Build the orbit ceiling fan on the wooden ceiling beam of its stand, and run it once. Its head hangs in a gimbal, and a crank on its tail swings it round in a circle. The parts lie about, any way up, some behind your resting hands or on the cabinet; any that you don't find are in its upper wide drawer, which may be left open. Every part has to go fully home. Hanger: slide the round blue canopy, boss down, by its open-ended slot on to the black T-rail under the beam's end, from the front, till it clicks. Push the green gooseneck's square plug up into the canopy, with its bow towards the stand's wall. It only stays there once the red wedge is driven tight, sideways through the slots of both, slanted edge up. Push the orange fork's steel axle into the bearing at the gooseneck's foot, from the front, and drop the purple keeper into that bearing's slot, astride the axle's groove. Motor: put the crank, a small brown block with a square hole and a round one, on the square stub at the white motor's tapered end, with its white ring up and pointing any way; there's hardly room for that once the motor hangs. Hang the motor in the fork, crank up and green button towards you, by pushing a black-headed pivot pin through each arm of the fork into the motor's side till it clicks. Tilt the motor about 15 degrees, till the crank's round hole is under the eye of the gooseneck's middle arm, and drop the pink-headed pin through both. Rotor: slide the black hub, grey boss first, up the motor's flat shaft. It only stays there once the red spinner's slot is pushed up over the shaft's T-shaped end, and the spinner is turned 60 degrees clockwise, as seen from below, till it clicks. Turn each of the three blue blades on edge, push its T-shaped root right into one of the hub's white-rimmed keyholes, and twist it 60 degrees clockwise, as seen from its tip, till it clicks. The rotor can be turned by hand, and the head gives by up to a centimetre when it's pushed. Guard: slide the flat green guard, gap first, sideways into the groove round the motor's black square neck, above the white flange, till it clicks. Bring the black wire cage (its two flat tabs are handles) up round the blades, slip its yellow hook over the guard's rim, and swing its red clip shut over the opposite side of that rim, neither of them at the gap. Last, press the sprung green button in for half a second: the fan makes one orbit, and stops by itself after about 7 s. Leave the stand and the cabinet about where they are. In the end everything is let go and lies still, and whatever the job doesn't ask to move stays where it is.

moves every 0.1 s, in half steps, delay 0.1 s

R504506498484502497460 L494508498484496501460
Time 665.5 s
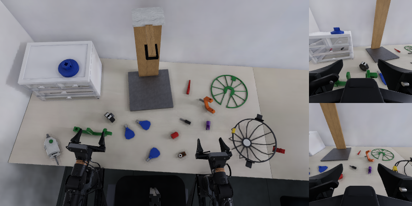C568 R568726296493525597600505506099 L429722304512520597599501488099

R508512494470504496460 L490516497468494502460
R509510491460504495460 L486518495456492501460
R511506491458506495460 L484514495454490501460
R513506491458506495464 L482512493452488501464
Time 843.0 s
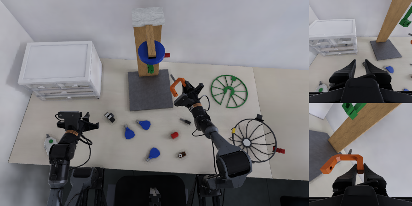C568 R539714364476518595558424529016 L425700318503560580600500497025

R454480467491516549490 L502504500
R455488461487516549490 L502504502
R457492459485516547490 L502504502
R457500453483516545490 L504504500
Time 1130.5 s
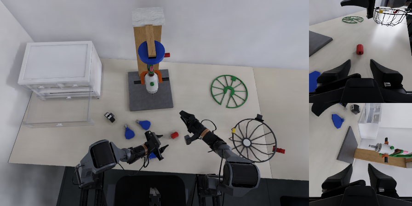C568 R536730328435525572478403513043 L517762301574553541549499413054

R507562478474504494500 L521468513505498488500
R509564477474504494500 L519468513505498488500
R500500500500500500500 L500500500500500500500
hold
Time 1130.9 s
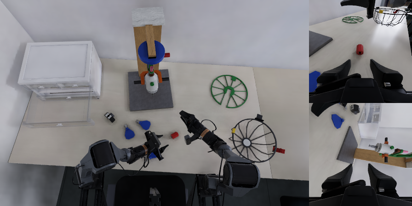C568 R536729328435524572478403512043 L517762300574553541549499413054

R502512498 L504494502
R506538494486504495500 L514484507504500494500
R507550492482504493500 L519478509503500492500
R509556489478504493500 L519476509503500492500
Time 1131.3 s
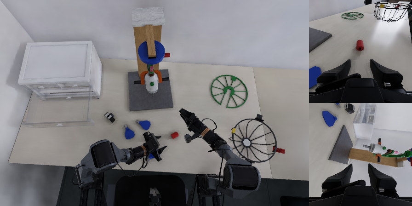C568 R535724329433517572480402505043 L515764299572556540549499413054

R511564487475506492500 L519476511503500492500
R513568485473506492500 L519476511503500490500
R513572483471506490500 L519474511505500490500
R513572483471506490500 L519474511505498490500
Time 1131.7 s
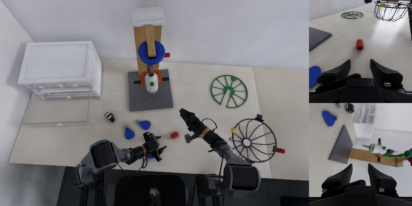C568 R535724329433517572480402505043 L515765299572557540549499413054

R513572483471506492500 L519474511505498490500
R511568483473506492500 L521474511505500490500
R511568483473506492500 L521472513505500490500
R511568483473506492500 L521472513505500490500
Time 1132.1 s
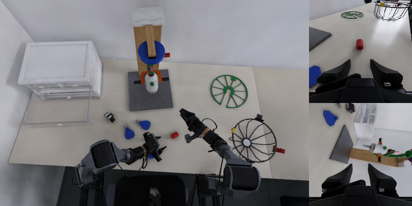C568 R535725329433518572479402506043 L515765299572557540549499413054

R511568483473506492500 L521472513505500490500
R511568483473504492500 L521472513505498490500
R511568483474504494500 L521472513505498490500
R509558487478504493500 L519474513503500490500
R509554487478504495500 L519474511503500490500
R509552487480504495500 L521474511503500490500
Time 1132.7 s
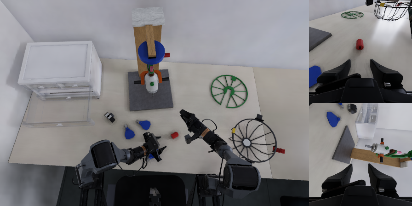C568 R536726328434521572479403508043 L515765299572557540549500413054

R509552489480504495500 L521474511503500490500
R507552490480504493500 L521474511503500490500
R507550490480504493500 L519474511503498490500
R507550490480504495500 L519474511503498490500
R507548490480504495500 L519474511503498490500
R507548490482504495500 L519474511503498490500
R507548490482504495500 L519474513503498490500
R505548490482502495500 L519474513503498490500
R505548490482502495500 L519474513503498490500
R507546490482504495500 L519474513503498490500
R507546490482504495500 L519474513503498490500
